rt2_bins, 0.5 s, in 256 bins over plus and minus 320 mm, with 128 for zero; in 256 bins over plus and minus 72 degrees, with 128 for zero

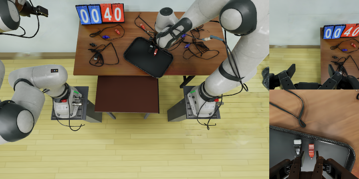R 368 -167 61, 1 -1 -100, -35 -94 0, 33. L 347 515 399, 47 1 -88, 1 -100 -1, 89. Camera -275 14 1048, 30 -1 -95, -1 -100 1

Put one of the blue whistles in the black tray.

0 129 127 132 129 128 128 139 128 128 128 128 128 128 0
